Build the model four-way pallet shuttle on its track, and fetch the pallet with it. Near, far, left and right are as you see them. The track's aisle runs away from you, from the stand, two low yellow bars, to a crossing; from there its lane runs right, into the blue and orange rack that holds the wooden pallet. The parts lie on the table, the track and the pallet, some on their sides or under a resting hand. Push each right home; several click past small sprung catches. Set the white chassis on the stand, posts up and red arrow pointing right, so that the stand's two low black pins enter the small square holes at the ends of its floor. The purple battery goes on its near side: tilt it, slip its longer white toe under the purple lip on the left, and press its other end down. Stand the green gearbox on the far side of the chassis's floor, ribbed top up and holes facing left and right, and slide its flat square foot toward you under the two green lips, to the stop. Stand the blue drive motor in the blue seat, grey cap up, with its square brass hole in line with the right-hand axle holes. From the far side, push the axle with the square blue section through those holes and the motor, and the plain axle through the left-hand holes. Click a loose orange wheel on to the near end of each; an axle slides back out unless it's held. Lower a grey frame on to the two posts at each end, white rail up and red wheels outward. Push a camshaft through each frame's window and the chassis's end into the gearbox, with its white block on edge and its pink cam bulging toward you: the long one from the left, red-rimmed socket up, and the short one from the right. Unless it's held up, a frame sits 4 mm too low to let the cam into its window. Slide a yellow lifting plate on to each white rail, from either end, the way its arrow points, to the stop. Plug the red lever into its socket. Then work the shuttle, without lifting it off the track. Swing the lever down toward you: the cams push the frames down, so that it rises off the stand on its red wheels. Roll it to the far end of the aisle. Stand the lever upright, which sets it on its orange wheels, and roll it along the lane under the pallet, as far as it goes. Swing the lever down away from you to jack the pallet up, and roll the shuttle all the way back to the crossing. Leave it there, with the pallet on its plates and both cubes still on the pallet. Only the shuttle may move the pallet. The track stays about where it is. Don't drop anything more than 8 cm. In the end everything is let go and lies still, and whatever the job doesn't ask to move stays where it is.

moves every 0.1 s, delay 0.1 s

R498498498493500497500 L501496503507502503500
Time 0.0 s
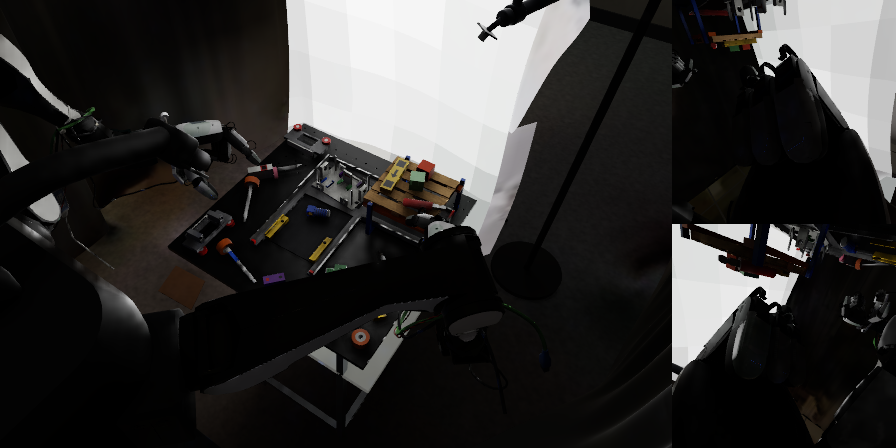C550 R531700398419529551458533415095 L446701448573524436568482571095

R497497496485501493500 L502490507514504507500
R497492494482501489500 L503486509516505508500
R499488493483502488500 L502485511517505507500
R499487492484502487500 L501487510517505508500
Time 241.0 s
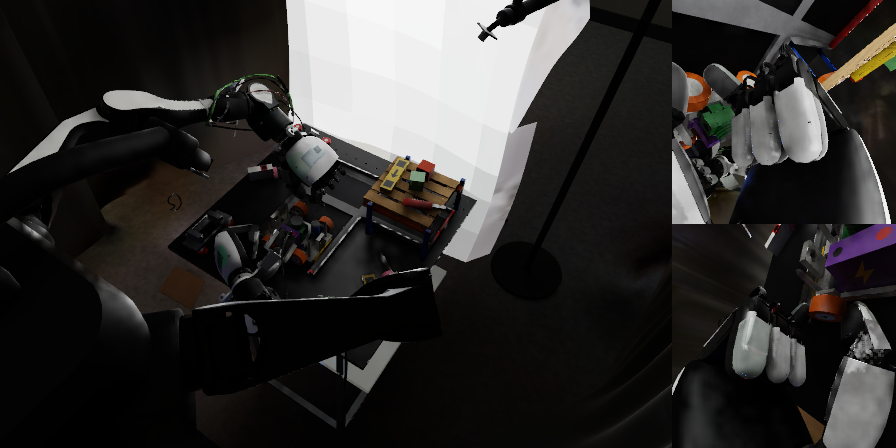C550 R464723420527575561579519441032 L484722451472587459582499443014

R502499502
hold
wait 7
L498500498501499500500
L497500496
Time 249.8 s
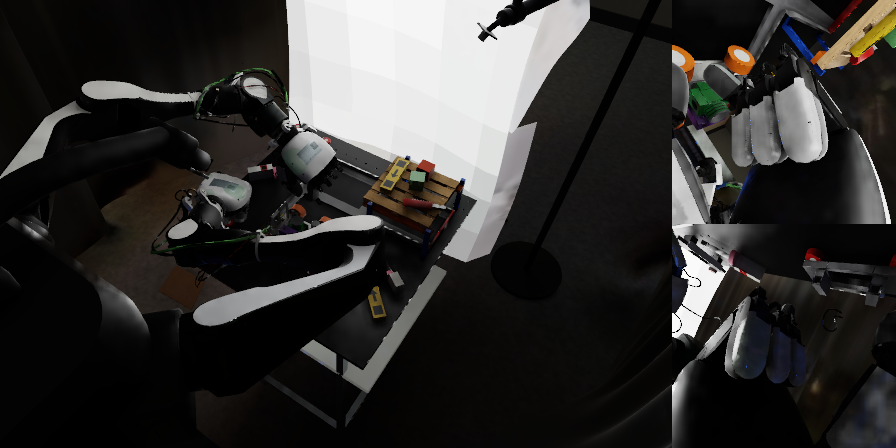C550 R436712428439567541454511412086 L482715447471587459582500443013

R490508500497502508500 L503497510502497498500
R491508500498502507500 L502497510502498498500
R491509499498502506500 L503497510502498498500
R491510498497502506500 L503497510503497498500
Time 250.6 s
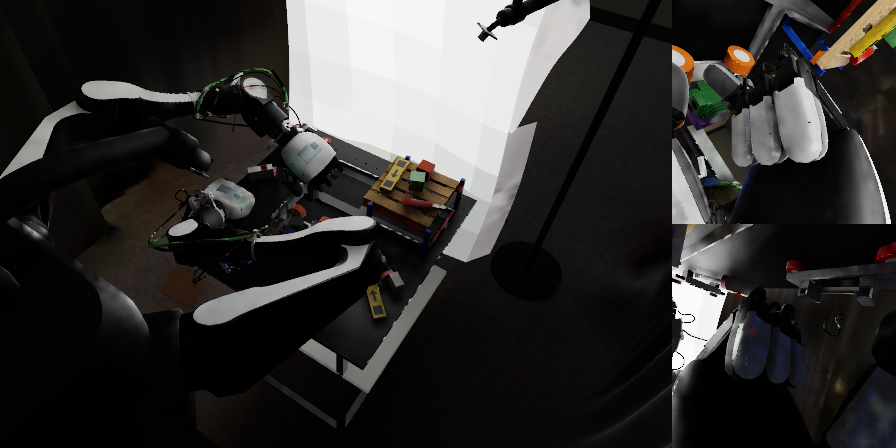C550 R433716430433560544445501416086 L482715447472587459582500443013

R494502498 L503497511503498498500
R495501498 L502497511502498498500
R495501498 L503497510502497498500
R495501498 L503497510503497499500
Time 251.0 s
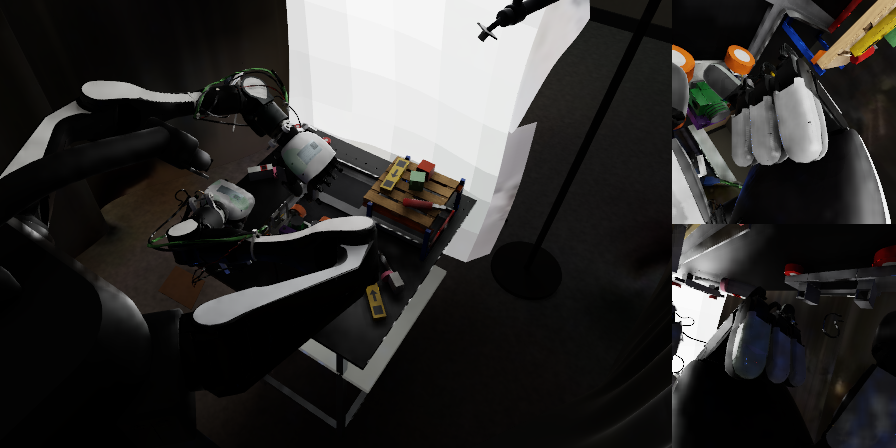C550 R433717430433560544445500416086 L482715447472587459582500443013

R495501497 L502497510503497499500
R495501497 L502497510503497498500
R495502498 L503497510502497498500
R495502498 L502497510502497498500
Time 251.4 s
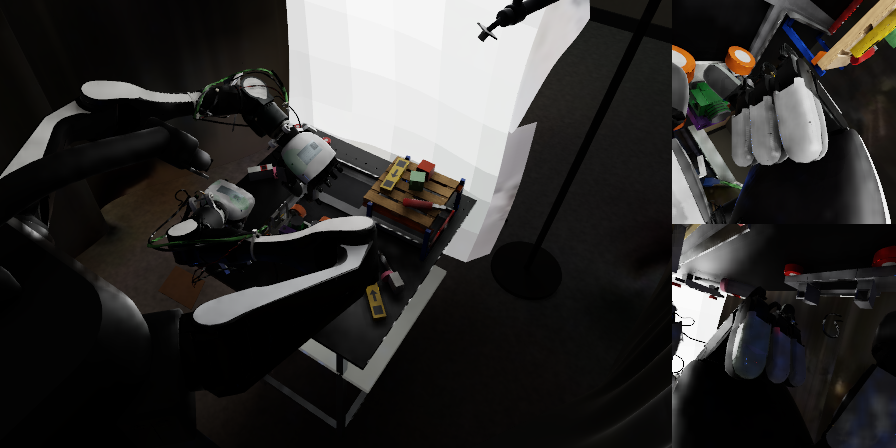C550 R433717430433560544445500416086 L482715447472587459582500443013

R495501498 L503497510502497498500
R495501498 L503497510502498499500
R496501498 L502497511503498499500
R495501498 L503497510503497498500
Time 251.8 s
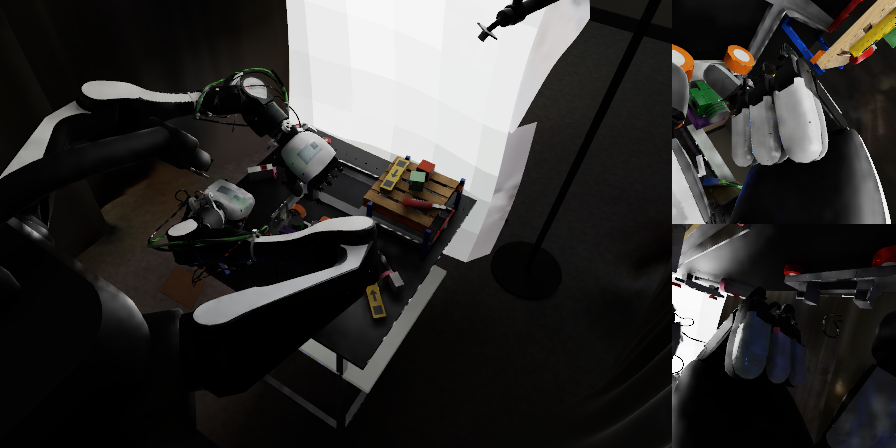C550 R433717429433560544445500416086 L482715447471587459582500443013

R495501497 L503497510503497498500
R496502497 L503497510502497498500
R495502498 L502497510502497498500
R496501498 L502497510502497499500
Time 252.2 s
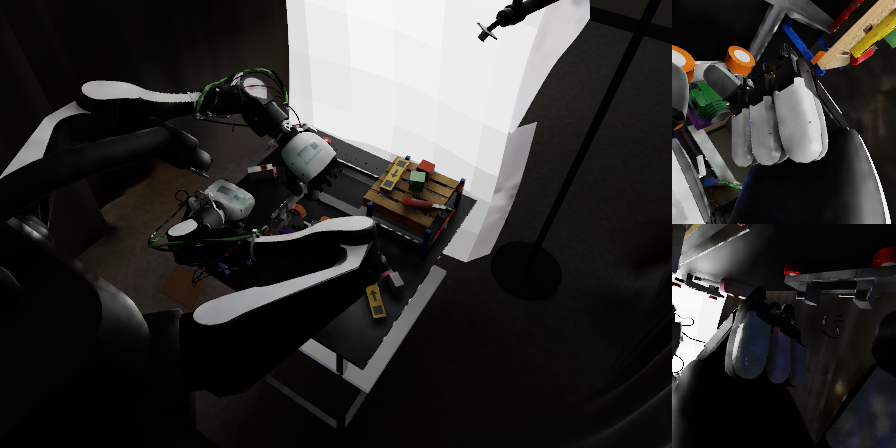C550 R433717429433560544445500416086 L483715447472587459582500443013

R495501498 L502497511503498499500
R496501498 L503497511503498498500
R496501498 L503497510503497498500
R496501498 L503497510502497498500
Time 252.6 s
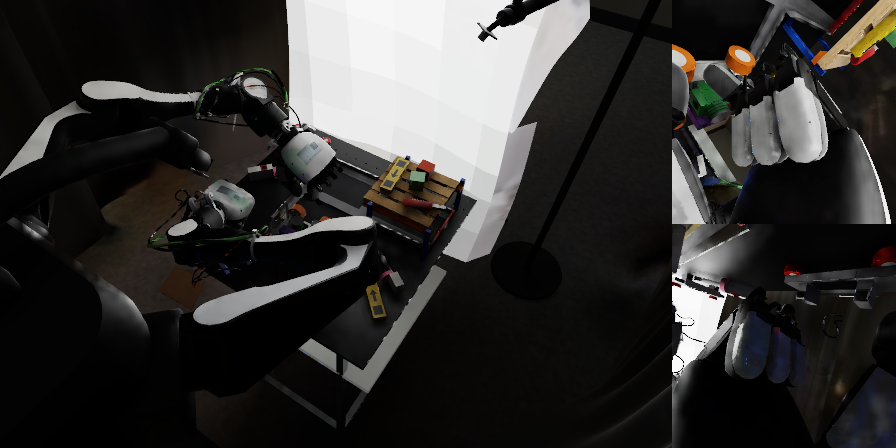C550 R433717429433560544445500416086 L482715447472587459582500443013

R495501498 L503497510502497498500
R495501498 L503497510502497499500
R497501498 L503497510503497499500
R496501498 L503497510503497498500
R497501498 L502497510502498498500
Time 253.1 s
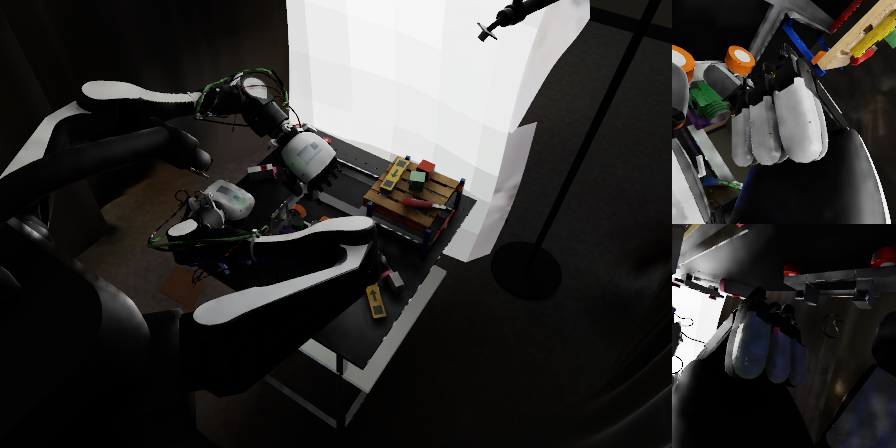C550 R433717429433560544446500416086 L482715447472587459582500443013

R497501499 L502497510502498498500
R497501499 L503497510503497498500
R497501499 L503497511503497498500
R497501498 L503497511502497499500
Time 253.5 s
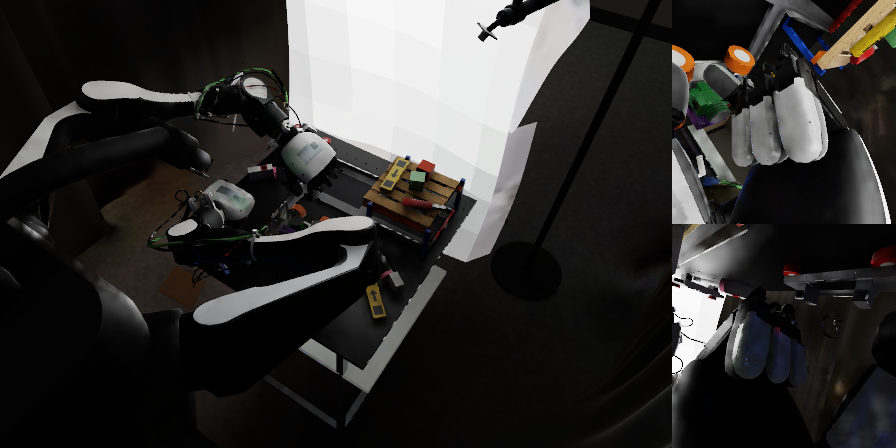C550 R433717429433560544446500416086 L482715447472587459582500443013

R497500498 L502497510502497499500
R497500499 L503497510503497498500
R498500499 L503497510503498498500
R498501499 L503497510502498498500
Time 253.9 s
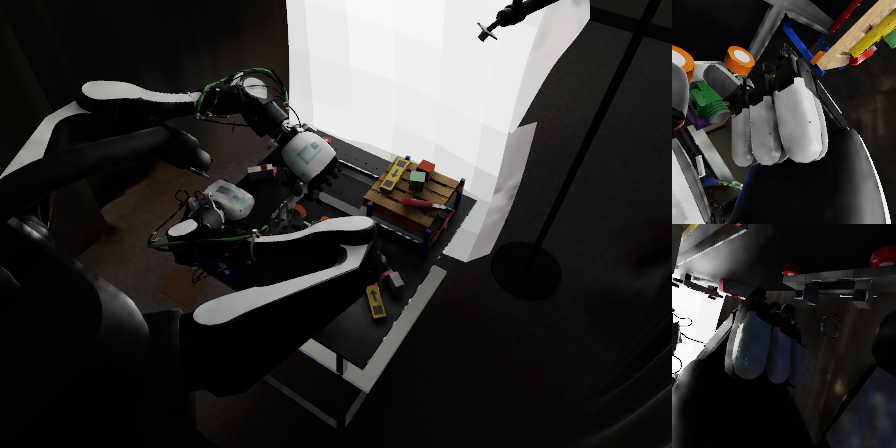C550 R433717429433560543446500416086 L482715447472587459582500443013

R496503501500500501496 L502497510502497498500
R495504502 L503497511503497498500
R494505502 L503497510503497499500
R494505502 L502497510503497499500
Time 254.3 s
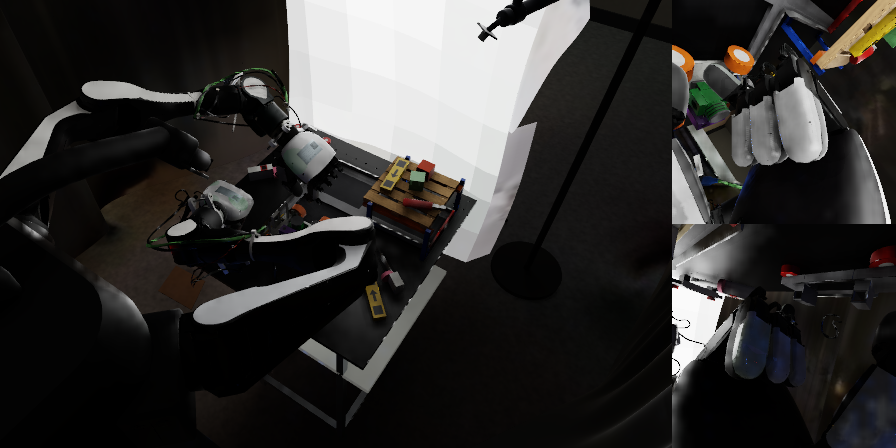C550 R432718430433560544445500416086 L482715447472587459582500443013

R493506503 L502497510502498498500
R494506502 L502497510502498498500
R493506502 L503497510502497498500
R493506502 L503497511503497499500
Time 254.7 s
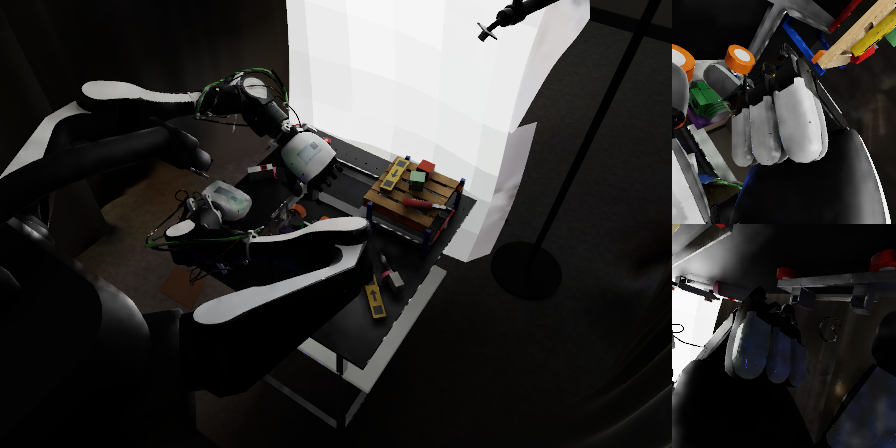C550 R431720431433560544445500416086 L482715447472587459582500443013

R493505502 L503497510503497499500
R493505501 L503497510503497498500
R493506502 L503497510502497498500
R493506501 L502497510502497498500
